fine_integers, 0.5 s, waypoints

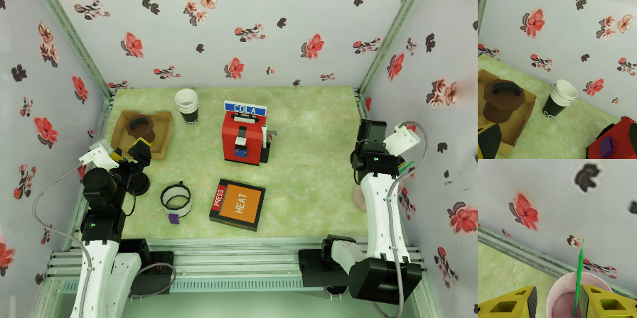R 248 -462 276, 37 -77 -53, -90 -44 2, 30. L 271 297 305, 99 -4 -12, 3 -85 52, 93. Camera -158 -15 985, 49 0 -87, -1 -100 -1
24795,-46220,27615,20142,-12355,11046,2962,27146,29747,30541,20286,5373,17766,9300

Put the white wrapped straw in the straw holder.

27876,-34643,25839,24232,-5743,14819,3022,27144,29747,30563,20278,5371,17772,9300
